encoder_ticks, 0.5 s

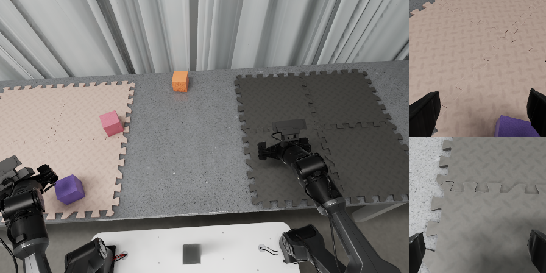R joints 10 55 -43 -12 39 19, 273 -278 108, 69 2 -72, 4 -100 1, 99. L joints 25 46 -42 13 43 -19, 189 448 152, 62 47 -63, 60 -80 0, 87. Camera -104 -34 795, 52 -2 -85, -7 -100 -2
2157,2675,1555,1912,2494,2262,99,2333,2568,1570,2197,2533,1827,87

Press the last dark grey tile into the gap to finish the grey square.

2157,2679,1548,1902,2451,2272,99,2333,2568,1570,2197,2533,1827,88
